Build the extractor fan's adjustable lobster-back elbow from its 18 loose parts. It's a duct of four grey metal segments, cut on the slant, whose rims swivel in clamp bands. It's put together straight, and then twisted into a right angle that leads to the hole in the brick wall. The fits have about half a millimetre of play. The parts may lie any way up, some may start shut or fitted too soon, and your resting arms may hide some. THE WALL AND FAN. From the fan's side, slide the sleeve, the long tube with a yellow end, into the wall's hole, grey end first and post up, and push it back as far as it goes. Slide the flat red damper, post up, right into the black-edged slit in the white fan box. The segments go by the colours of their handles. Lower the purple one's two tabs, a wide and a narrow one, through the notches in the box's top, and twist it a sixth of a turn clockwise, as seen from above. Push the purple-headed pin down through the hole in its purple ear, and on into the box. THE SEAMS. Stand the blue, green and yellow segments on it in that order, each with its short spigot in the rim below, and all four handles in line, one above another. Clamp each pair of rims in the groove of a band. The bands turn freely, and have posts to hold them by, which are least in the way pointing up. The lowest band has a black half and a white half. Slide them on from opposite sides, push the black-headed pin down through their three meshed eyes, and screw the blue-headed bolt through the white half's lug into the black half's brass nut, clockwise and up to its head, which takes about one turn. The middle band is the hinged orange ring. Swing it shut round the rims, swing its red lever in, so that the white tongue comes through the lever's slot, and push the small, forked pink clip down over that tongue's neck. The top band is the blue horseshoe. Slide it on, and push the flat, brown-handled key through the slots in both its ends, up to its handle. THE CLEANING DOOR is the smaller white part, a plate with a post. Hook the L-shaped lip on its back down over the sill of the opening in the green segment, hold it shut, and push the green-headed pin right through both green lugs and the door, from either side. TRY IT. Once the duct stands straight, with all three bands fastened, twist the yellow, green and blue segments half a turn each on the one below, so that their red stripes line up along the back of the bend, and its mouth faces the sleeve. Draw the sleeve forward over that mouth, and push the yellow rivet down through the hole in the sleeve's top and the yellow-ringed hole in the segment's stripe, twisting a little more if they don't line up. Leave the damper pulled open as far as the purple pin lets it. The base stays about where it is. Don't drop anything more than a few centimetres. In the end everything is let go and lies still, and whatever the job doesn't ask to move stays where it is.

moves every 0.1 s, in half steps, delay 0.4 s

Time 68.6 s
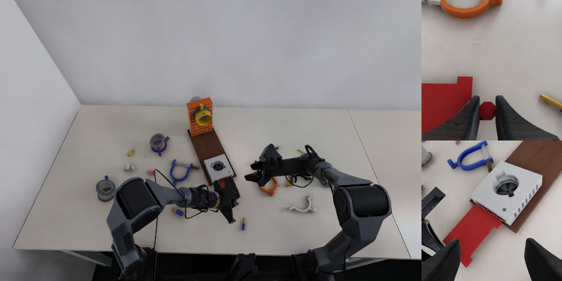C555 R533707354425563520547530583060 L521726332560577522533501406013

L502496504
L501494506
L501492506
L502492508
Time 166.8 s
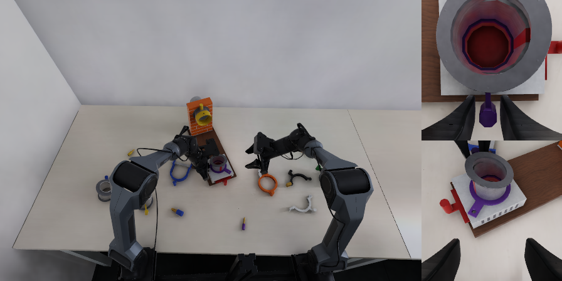C555 R533707369431572509513499599061 L493722367528596510532500405022

hold
R509468508506508502500 L498470496498498499500
R520438517512516503500 L495440490
R530404520519522503493 L515416474490488501500
R541384522523528505493 L533408460483478504500
R542388516523528505492 L543438452482472505500
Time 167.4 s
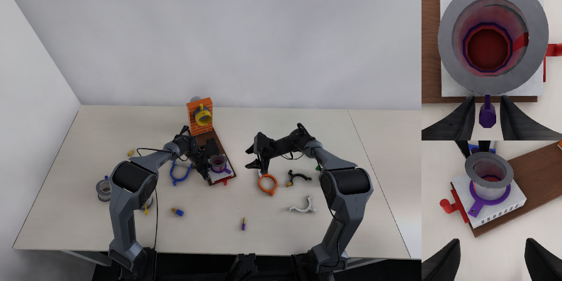C555 R533707369431572510513499599061 L493721368528595511533501406022

R540400509520526506495 L543468452483472508500
R534414506518524505500 L537490457485472509500
R533418500517524506495 L537500462487472508500
R533416497517524506500 L538510460487472508500
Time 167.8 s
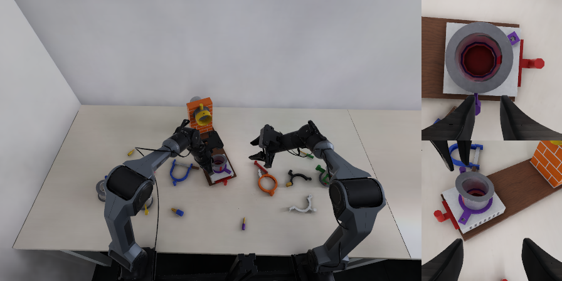C555 R537690371432568526524487596053 L499706363528596507542494409022

R533418497517524506500 L537516462487472508500
R533416493517522506500 L538518460489472510500
R534416488519522508500 L536518459489470510500
R533418486519522508500 L536518459491472511500
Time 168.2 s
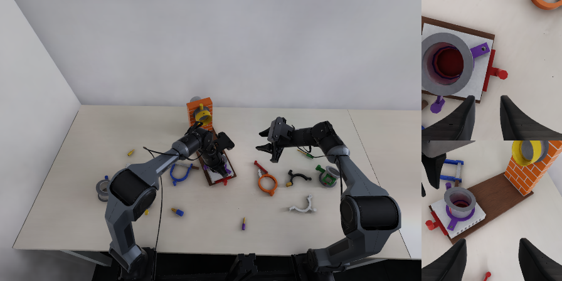C555 R542674371434562541535477591047 L507703354524597504558489419022

R531418482518522509492 L534516458491472511500
R530418479518522509492 L533516457493470510500
R530420476518522509495 L530516457493470510500
R527420472520522510495 L530516457493470510500
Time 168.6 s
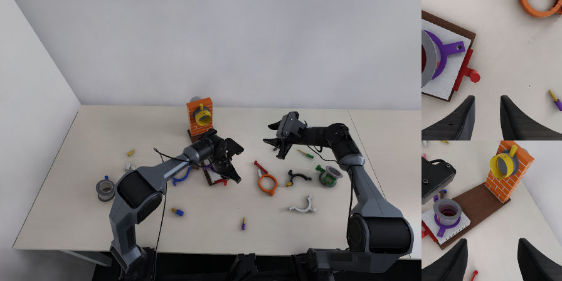C555 R547661368437556554544468584045 L515704347520598502570487430022

R528420468521522511495 L531516456496470509500
R526422467520522510500 L528516456496472509500
R525426466520520510500 L529524447497468512500
R523430465520520510500 L531530441497464512500
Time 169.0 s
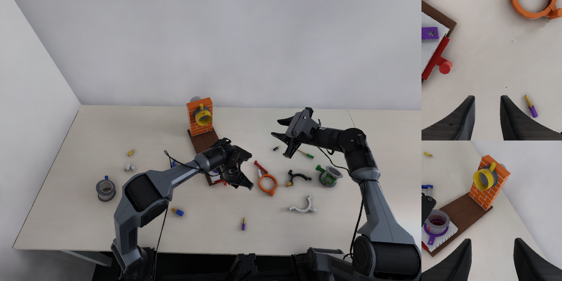C555 R550649364440548564551462577037 L521705340517599501580487442022

R520450477515516507500 L521528456498472511500
R514472490507510507500 L513538461500474512504
R510488499502506504500 L507544467500476512500
R508494503502506504500 L506546466501476513500
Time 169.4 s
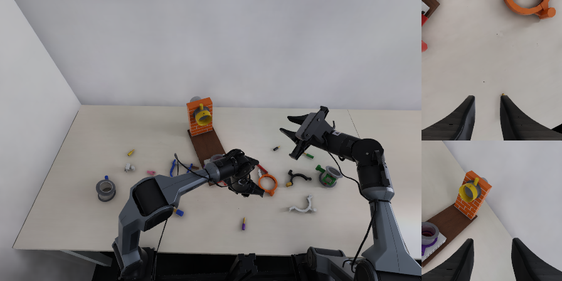C555 R553637358444538574559456568035 L527707330513599502590489457022

R506494502502504504500 L503546469501482513500
R506494502 L497544479501486510500
R506494502 L493542486502490508500
R505496503 L493538493502494508500
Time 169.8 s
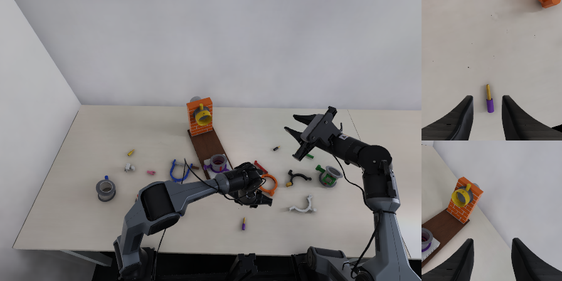C555 R554634357446536576562455565035 L530711323508600502596493471025

R503496502 L493534496503496507500
R503498502 L495532497503496507500
L495532497503496507500
L495532497503496507500
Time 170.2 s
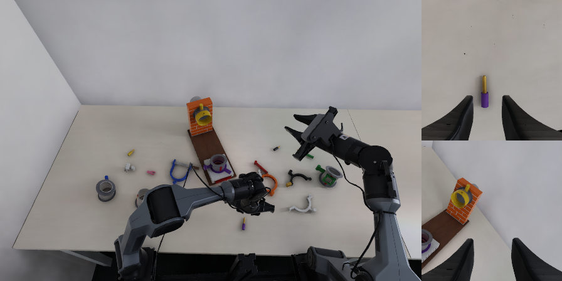C555 R554634357446535577563455564035 L530715319504600502598496478025

L495530497503498507500
L494524501
L493520503
L494516506
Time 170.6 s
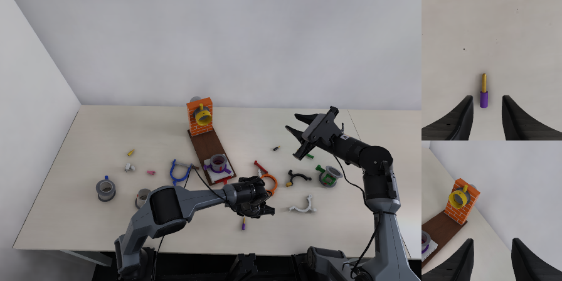C555 R555634357447534577564456563035 L530718317502600502598498481025

L494516506
L494516506
L494516506
L495514504
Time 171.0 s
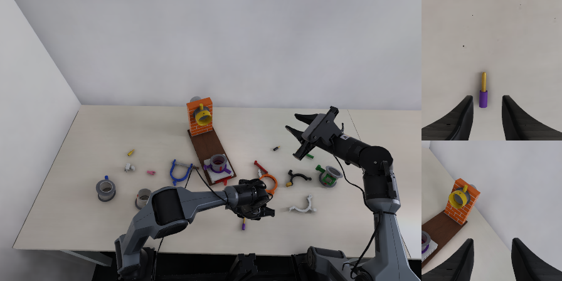C555 R555634357447534577564456563035 L530719316501600502598499482025

L496510502
L499504502
hold
hold
hold
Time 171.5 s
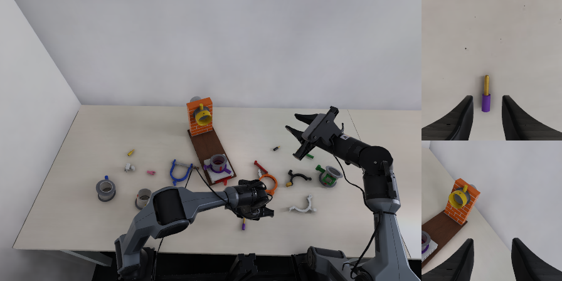C555 R555634357447534578564456563035 L529721317500600503598501482025

L501520503498502499500
L501534506498504499500
L498536506
L498534506498504499496
L500528504
L500526507
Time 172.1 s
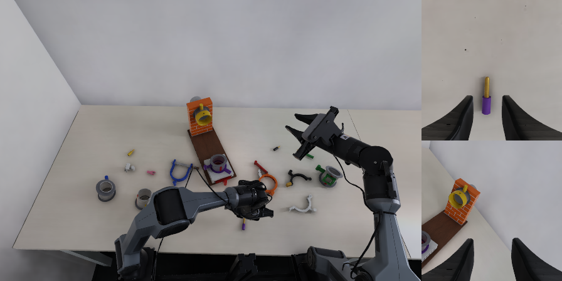C555 R555634357447534578564456563035 L529723317500600503598501481025

L500518507
L498516506
L500516504
L500518504
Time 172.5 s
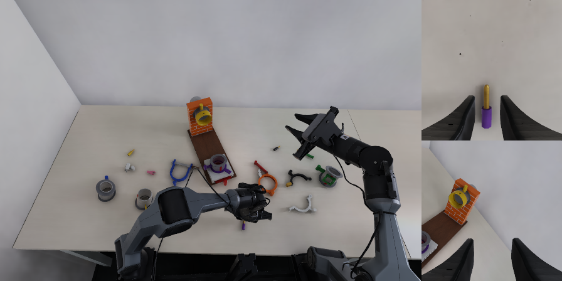C555 R555634357447534578564456563035 L529729317500600503598501479022

L498518506
L497514505
L497508505
L498504503
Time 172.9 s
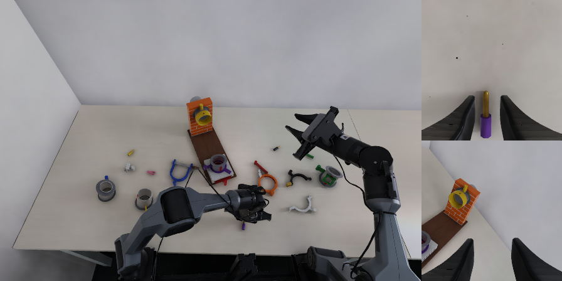C555 R555634357447534578564456563035 L529732317500600503598501479022

L498502503
L498502503
L498500503
L498500503
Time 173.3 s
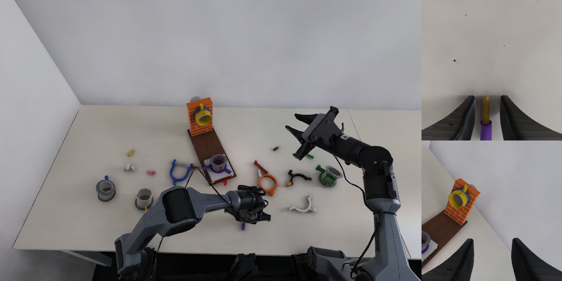C555 R555634357447534578564456563035 L529733317500600503598500479022

L498500503
hold
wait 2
L500500500500500500478
L500500500500500500478
